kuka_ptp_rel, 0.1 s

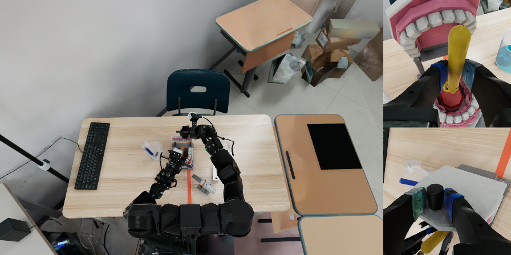R joints 60 2 -42 38 68 -4 -54, 460 32 208, 37 57 -73, 23 -82 -52, 19. L joints -16 -21 47 78 -27 17 2, 389 33 153, 89 -34 -30, -37 -93 -4, 16. Camera -113 7 1295, 49 -2 -87, -2 -100 1

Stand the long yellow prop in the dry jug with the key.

R: GRIP(0.3)
L: PTP_REL {A1 0.55, A2 -1.00, A3 -0.21, A4 2.89, A5 0.10, A6 1.60, A7 1.86}
L: GRIP(0.0)
